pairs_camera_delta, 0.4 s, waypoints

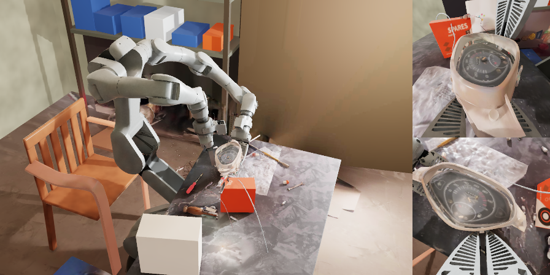R 32 113 1906, 21 80 56, 15 54 -83, 11. L 134 116 2012, -28 91 -32, -92 -16 36, 68. Camera 1258, 0 -83 -56

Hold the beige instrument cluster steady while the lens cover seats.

R: position x=+3 y=+14 z=+10 rotation rx=-0.1 ry=+0.0 rz=-0.3 grip=-7 | L: rotation rx=-0.1 ry=-0.1 rz=+0.0 grip=-4
